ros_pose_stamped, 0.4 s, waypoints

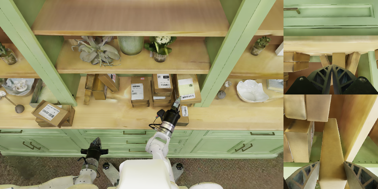R 506 -212 233, 87 -48 13, -6 16 98, 38. L 347 266 72, 91 -2 -40, 2 100 1, 0. Camera -3 3 1085, 54 0 -84, -1 -100 -1
right_pose: {position: {x: 0.5055, y: -0.2125, z: 0.2327}, orientation: {x: 0.547, y: 0.367, z: 0.347, w: 0.668}}
right_gripper: {position: 0.0383}
left_pose: {position: {x: 0.3473, y: 0.2657, z: 0.0721}, orientation: {x: 0.011, y: 0.838, z: -0.003, w: 0.546}}
left_gripper: {position: 0.0000}

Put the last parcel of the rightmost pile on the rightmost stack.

right_pose: {position: {x: 0.5569, y: -0.2139, z: 0.2399}, orientation: {x: 0.592, y: 0.382, z: 0.329, w: 0.628}}
right_gripper: {position: 0.0000}
left_pose: {position: {x: 0.3474, y: 0.2657, z: 0.0723}, orientation: {x: 0.011, y: 0.838, z: -0.004, w: 0.546}}
